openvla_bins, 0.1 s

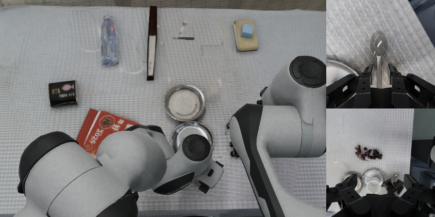R 249 45 1012, -2 33 94, -1 94 -33, 85. L 79 206 1269, 0 35 94, -56 78 -29, 26. Camera 1285, 0 -35 -94

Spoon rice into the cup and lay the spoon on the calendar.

128 128 128 128 128 128 255 128 128 129 128 128 128 78
